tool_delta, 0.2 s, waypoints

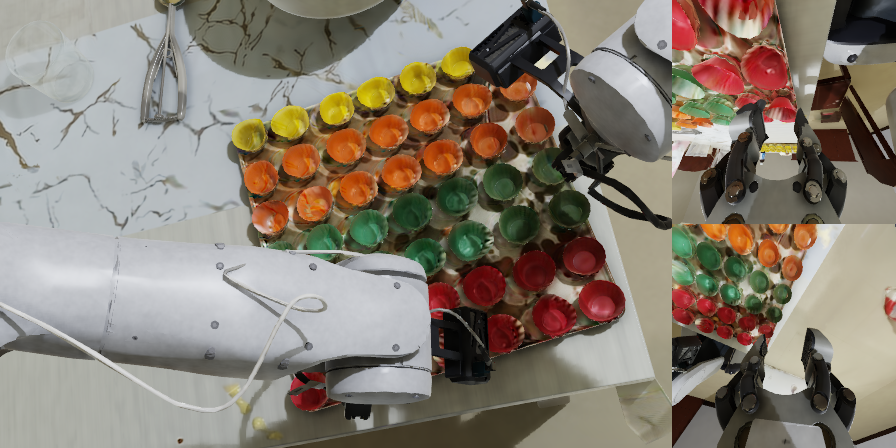R 39 722 295, -17 97 20, 77 0 64, 51. L -209 821 115, -32 95 2, 0 2 -100, 35. Camera 874, -25 92 31, 96 27 0

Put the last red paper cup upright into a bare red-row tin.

R500499499500499500501 L503500509500501501498
